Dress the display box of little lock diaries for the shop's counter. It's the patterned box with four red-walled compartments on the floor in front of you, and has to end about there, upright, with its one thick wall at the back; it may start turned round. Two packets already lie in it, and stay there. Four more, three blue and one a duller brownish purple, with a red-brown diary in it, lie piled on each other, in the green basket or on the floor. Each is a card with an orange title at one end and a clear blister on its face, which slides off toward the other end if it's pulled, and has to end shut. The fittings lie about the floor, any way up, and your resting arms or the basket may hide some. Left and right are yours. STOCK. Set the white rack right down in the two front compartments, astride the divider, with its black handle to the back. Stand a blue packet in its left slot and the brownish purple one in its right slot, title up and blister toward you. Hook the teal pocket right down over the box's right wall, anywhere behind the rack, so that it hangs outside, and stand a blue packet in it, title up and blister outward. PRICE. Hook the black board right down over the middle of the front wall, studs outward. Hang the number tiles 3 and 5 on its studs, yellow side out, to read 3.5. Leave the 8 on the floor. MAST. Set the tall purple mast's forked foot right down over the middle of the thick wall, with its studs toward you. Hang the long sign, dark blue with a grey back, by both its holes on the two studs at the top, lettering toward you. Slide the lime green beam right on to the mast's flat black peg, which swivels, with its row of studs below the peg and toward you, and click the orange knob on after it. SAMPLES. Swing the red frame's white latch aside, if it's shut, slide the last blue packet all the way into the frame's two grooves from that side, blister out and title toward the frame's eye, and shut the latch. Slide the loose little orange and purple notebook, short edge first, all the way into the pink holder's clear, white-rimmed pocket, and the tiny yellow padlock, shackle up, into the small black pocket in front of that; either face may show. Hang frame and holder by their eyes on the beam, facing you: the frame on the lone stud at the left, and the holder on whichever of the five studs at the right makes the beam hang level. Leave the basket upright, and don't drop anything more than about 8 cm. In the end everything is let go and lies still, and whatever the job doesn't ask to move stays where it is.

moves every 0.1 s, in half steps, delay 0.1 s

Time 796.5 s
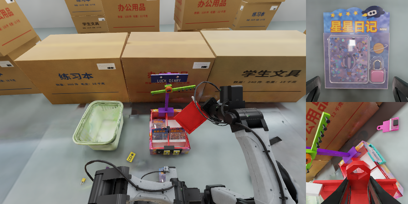C547 R562620354484569570570558458025 L514701287504594535600497496096

L507520504
L508518503
L510512501
L510508501
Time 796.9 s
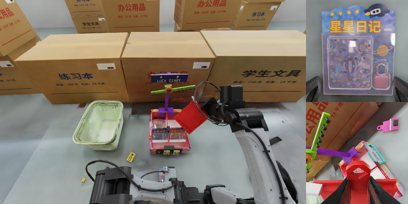C547 R562620354484569570570558458025 L513703287503594535600498496096

L510504501
L508504500
L508504500
L507504499
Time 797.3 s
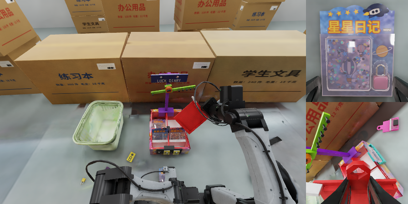C547 R562620354484569570570558458025 L514703288504594535600497496096

L507504499
L504504496
L503502497
hold
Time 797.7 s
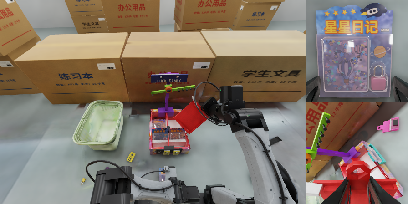C547 R562620354484569570570558458025 L514704288505594534600496496096

hold
hold
L484500499500498508471
L469500497500498517471
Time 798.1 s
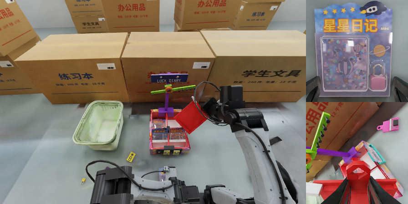C547 R562620354484569570570558458025 L514704287505594533600496496083

L473470501500498514484
L479440501503500511488
L483406514506508503488
L490382527510516490489
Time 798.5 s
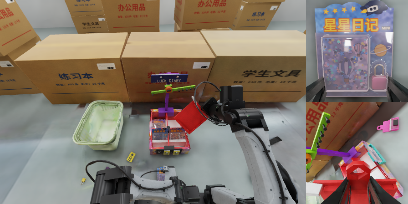C547 R562620354484569570570558458025 L512699287501594533600501496079

L482366544517528486490
L472364557523538489490
L472362568531544494490
L475360574537546497490
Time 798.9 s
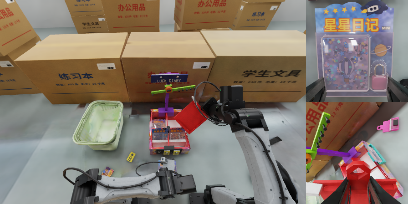C547 R562620354484569570570558458025 L511679295517591537598489483079

L480360579544546501490
L483358582547544504490
L487358586552540507490
L490358589555538510490
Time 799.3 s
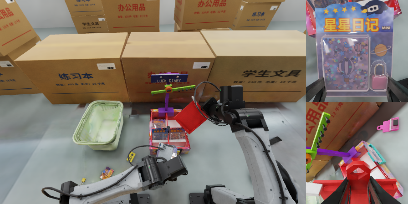C547 R562620354484569570570558458025 L508659308525584549593493464079

L494362591557536514490
L499360592559534514490
L506360593561532515490
L513362595561530515490
